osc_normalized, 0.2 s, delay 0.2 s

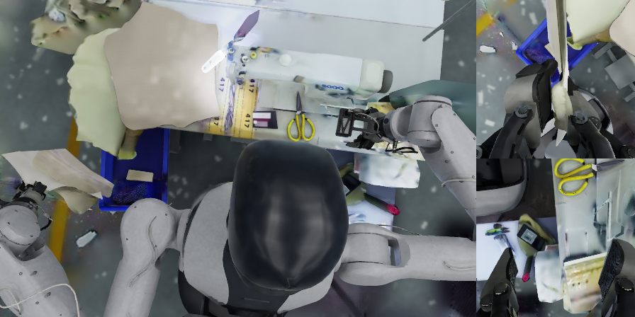R 317 -235 581, 2 40 -91, 100 -6 -1, 84. L 42 589 653, 38 37 -85, 79 -61 8, 1. Camera 121 60 1516, 7 2 -100, 14 -99 -1

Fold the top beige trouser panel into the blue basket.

[0.003, -0.033, -0.014, -0.014, -0.002, -0.009, -0.40, -0.239, 0.065, -0.263, -0.048, 0.082, 0.290, 1.00]
